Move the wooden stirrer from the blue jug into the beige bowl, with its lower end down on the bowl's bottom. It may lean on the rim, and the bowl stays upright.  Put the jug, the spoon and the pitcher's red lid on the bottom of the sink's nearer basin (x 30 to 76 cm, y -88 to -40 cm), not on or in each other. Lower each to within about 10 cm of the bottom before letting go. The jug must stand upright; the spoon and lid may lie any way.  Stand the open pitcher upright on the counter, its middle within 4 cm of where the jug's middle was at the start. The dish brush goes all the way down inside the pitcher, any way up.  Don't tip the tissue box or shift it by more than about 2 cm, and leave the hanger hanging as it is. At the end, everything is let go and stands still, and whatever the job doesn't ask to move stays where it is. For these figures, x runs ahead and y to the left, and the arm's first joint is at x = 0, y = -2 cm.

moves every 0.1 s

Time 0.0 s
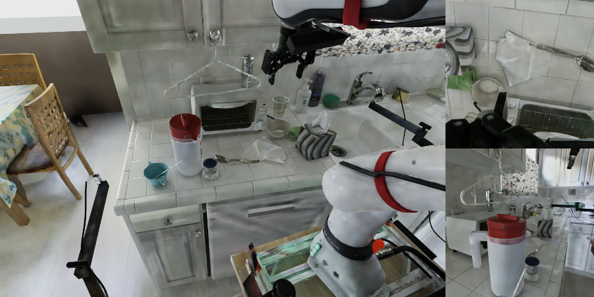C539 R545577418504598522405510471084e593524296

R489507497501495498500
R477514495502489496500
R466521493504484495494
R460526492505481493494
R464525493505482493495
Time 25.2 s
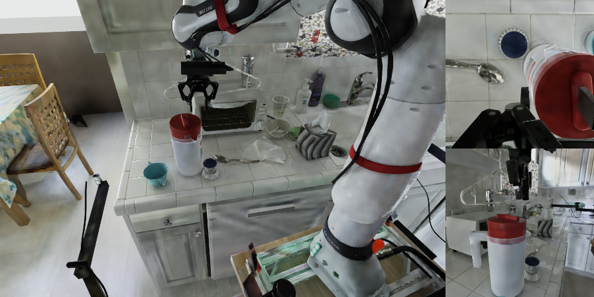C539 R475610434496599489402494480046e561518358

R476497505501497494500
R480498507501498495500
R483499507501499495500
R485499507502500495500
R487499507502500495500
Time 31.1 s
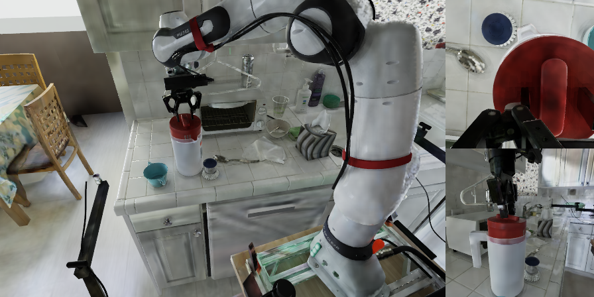C539 R462622438503599490405500470046e549527368

R499497502
R500498501
hold
hold
R501501498
R501500498
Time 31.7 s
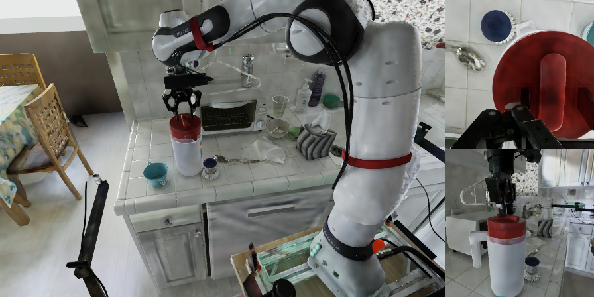C539 R462622439502600491404500470046e549527369

R500500498
R500499498
R500499498
hold
hold
hold
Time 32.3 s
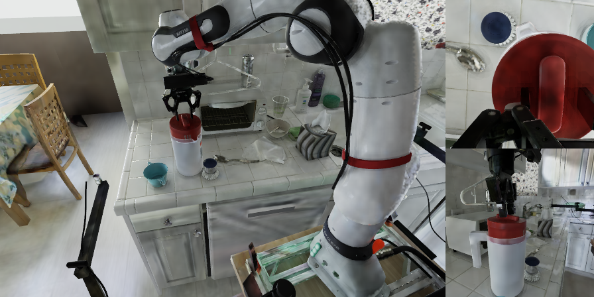C539 R462621439503599490405500470046e549527369

hold
R500500500500500500460
R500500500500500500460
R500500500500500500460
R500500500500500500467
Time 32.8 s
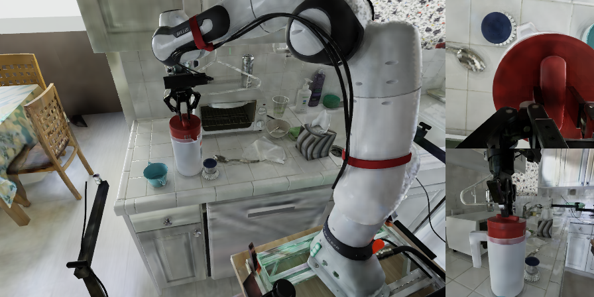C539 R462621439503599490405500470023e549527369

R500500500500500500476
R500500500500500500477
R500500500500500500477
R500500500500500500477
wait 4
R500497500
R500494500
R500491500
R500488500
R500485500
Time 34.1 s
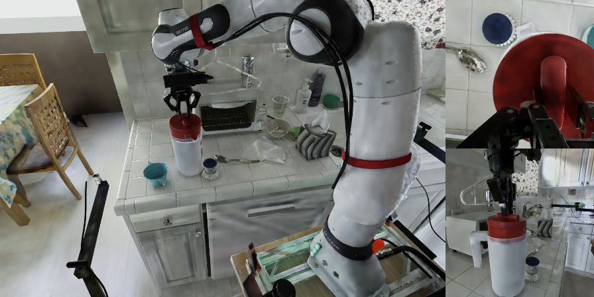C539 R462620439503599490405500470023e549527369

R500482500
R500477500
R501474499
R501478499
R502484498
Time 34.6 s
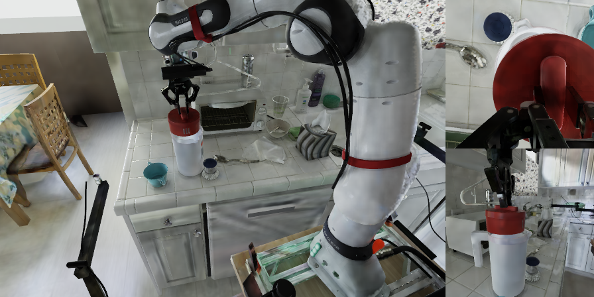C539 R461614439503599490405500470023e549527368

R503490497
R503495497
R503496497
R503496497
R503496497
R503496497
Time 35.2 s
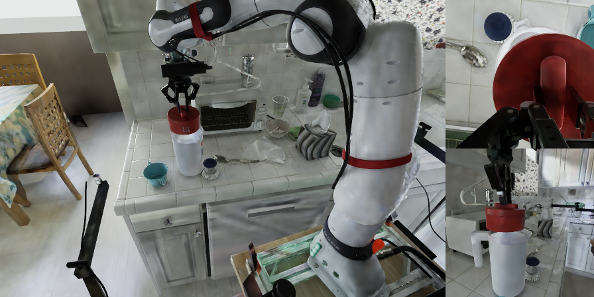C539 R461612439503599490405500470023e549527368

R503498497
R503500497
R502502498
R501502498
hold
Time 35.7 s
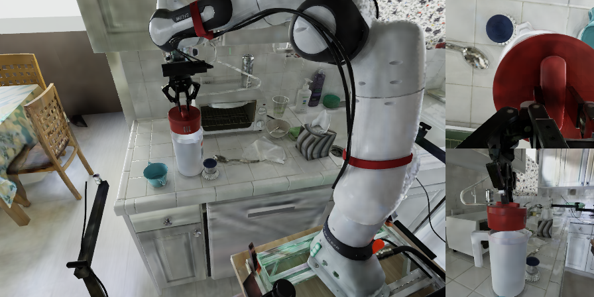C539 R462612438503599490405500470022e550526367

hold
hold
hold
hold
hold
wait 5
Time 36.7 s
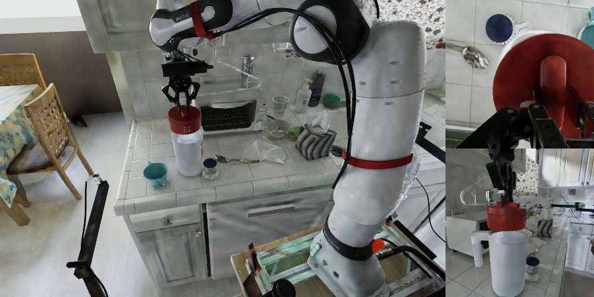C539 R462612439503599490405500470022e550525367

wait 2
R511498490
R522495480
R521495480
R531492483500502500490
R539492487500504500490
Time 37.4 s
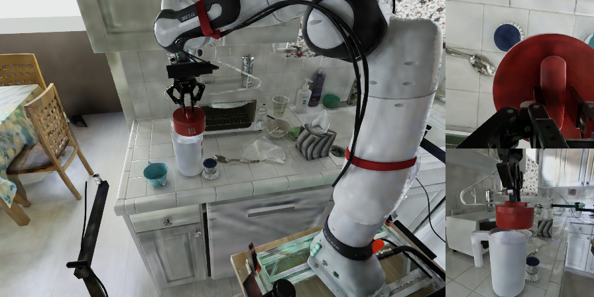C539 R468611435504599490404501470022e554522363

R546492490500506500490
R550493496500507501490
R552494500500508501490
R552494503500509501490
R537496502500507502490
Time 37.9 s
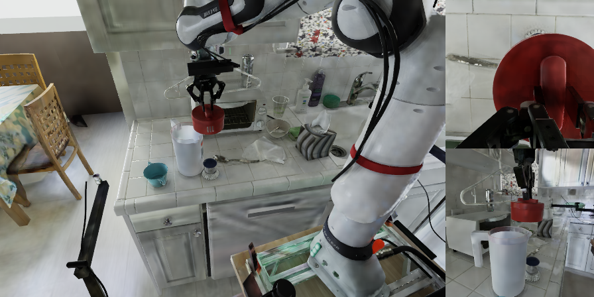C539 R486609435505599491402503479022e564517356

R536496503500507502490
R536496505500506502490
R541495508500507501490
R532495507500506502490
R534495509500506502490
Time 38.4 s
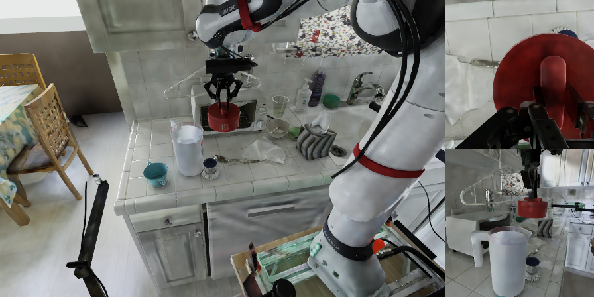C539 R500608438504600492401503489022e569515351

R536495510500506502490
R541495513500506501490
R532495510500504501490
R533495512501504501490
R535495513501504501490
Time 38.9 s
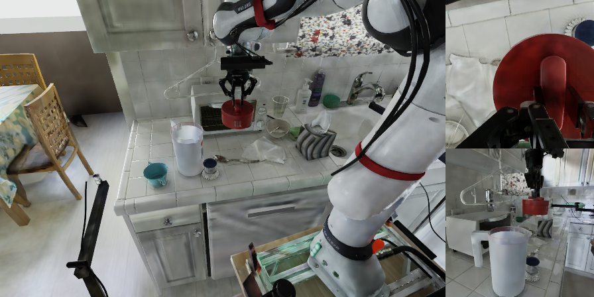C539 R513608442503600491400503498022e573514348

R542494516501505501490
R534495514501503501490
R536494516501503500490
R538495516501503500490
R543495519501504500490
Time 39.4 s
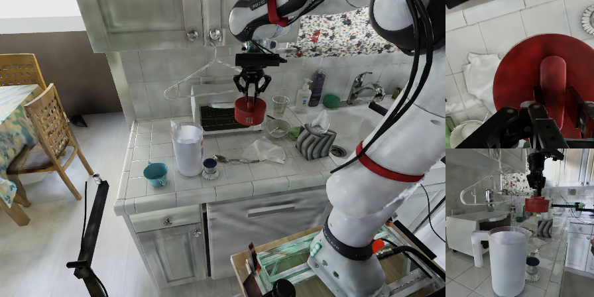C539 R526607447502600491400502508022e576513347

R536495516
R537495517502502499490
R539495517502503499490
R543494519502504499490
R535495516501502499490
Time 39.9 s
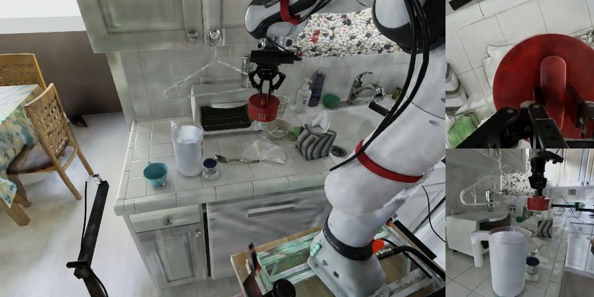C539 R539606452501600492401502516022e578513347

R537495517501503499490
R539495519501503499490
R544494522501504498490
R536494519
R537494521501502498490
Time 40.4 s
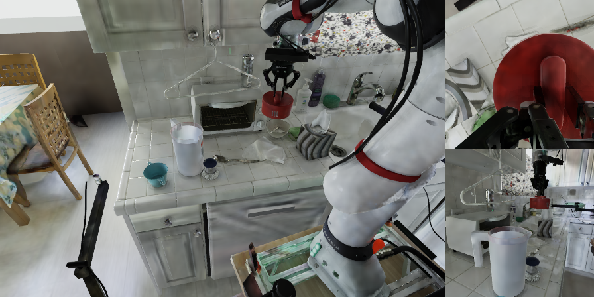C539 R553606457501600493403503525022e580513347

R538494523501503498490
R543494527502504498490
R535495524
R537496526501502498490
R539497528500503498490
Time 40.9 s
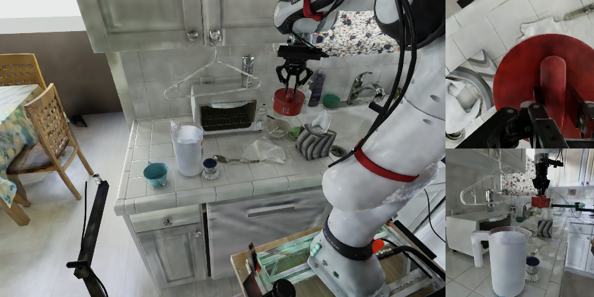C539 R566605461500600495405502533022e581513348

R544498531500504498490
R536499528500502498490
R538499528500503498490
R539500529500503498490
R544499531500504498490
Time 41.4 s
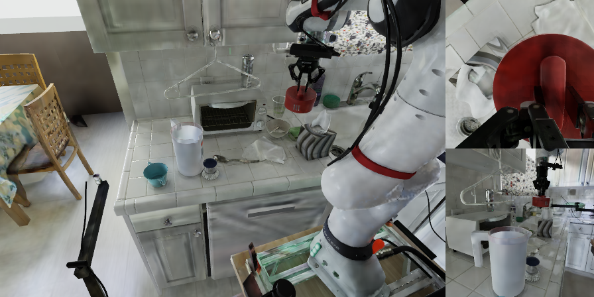C539 R579605467501600496409502541022e582514352

R536499527
R537500529500503499490
R538500530500503499490
R542501532500504499490
R533501528
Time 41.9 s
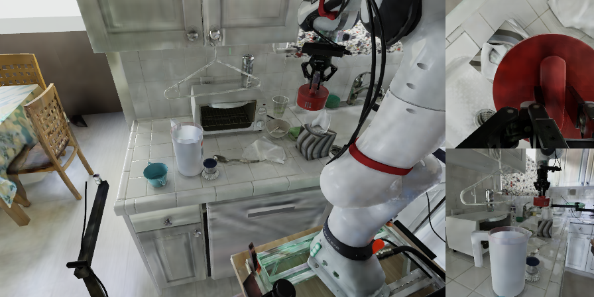C539 R593605473502600496412504548022e582515357

R534502529500503500490
R535502530500504501490
R540503533500505501490
R533502529500503501490
R534503529500503500490
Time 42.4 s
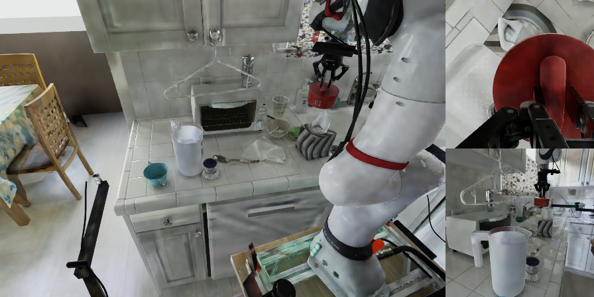C539 R606607479502600497417503555022e583518365

R535504530500503500490
R540505533500504500490
R532504529
R535505529499503500490
R536506530499504500490
